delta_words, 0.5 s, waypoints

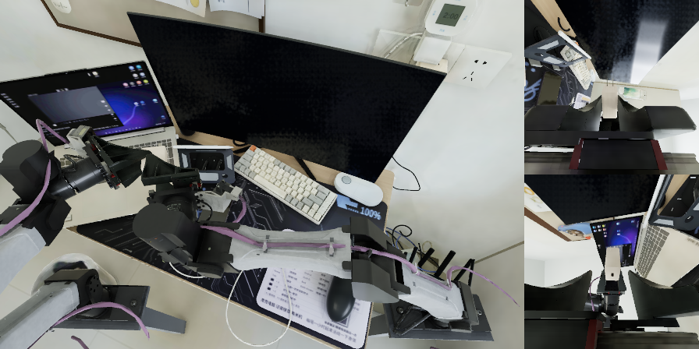R -223 470 316, -21 5 98, -8 99 -7, 74. L -260 476 352, 73 13 67, 10 -99 9, 29. Camera 717, -1 84 54, 100 2 0

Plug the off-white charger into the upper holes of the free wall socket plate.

R left 3 down 4 away 14 ccw 1 tipleft 1 close 1 L left 1 up 7 tipaway 2 ccw 1 close 29
